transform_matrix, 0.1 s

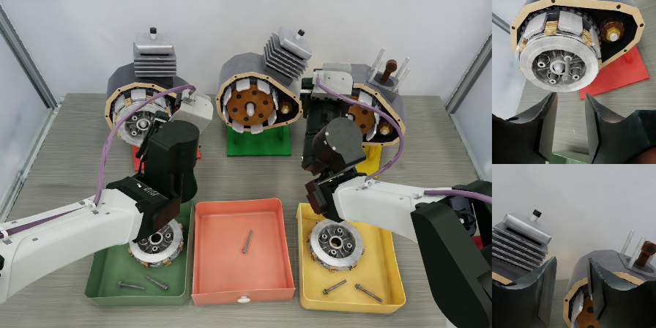R 540 -149 276, 93 -14 34, -18 -98 10, 32. L 455 178 194, 93 29 -22, 13 -83 -54, 31. Camera 4 0 709, 60 1 -80, 2 -100 0
right matrix: -0.317 -0.178 0.932 0.540 0.152 -0.979 -0.136 -0.149 0.936 0.098 0.337 0.276; gripper: 0.032
left matrix: 0.338 0.129 0.932 0.455 -0.473 -0.833 0.287 0.178 0.814 -0.538 -0.220 0.194; gripper: 0.031

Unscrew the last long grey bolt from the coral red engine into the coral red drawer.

right matrix: -0.317 -0.178 0.931 0.540 0.152 -0.979 -0.136 -0.149 0.936 0.099 0.338 0.276
left matrix: 0.319 0.126 0.939 0.464 -0.474 -0.837 0.273 0.178 0.821 -0.533 -0.207 0.200; gripper: 0.032
